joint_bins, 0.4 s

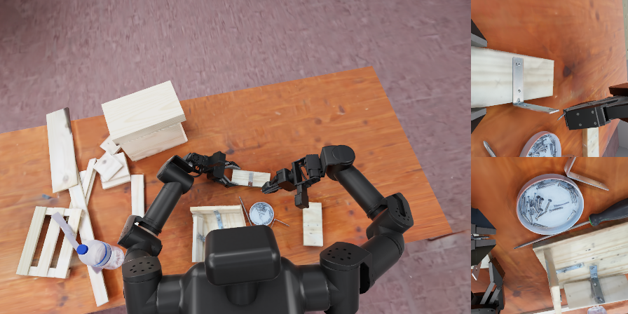R joints -40 -51 52 -84 27 -62 40, 361 -121 69, -8 74 -67, 18 67 72, 6. L joints -33 22 -42 -75 1 7 -72, 440 -9 18, -15 -81 -57, -98 19 -1, 64. Camera -10 0 1226, 41 -1 -91, -7 -100 -2

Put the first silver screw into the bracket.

107 151 118 149 193 81 96 0 128 128 128 128 128 128 128 56
